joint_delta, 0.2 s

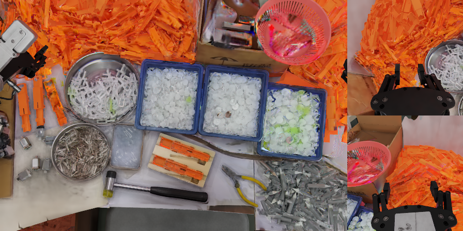R joints -5 14 31 -126 3 50 44, 462 -339 243, 93 22 -28, 24 -97 2, 70. L joints -1 45 -17 -122 2 55 -58, 460 318 230, 75 -28 -60, -54 -78 -32, 31. Camera 118 14 1062, 25 2 -97, 7 -100 0

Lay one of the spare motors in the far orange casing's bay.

L412670636555514422409498
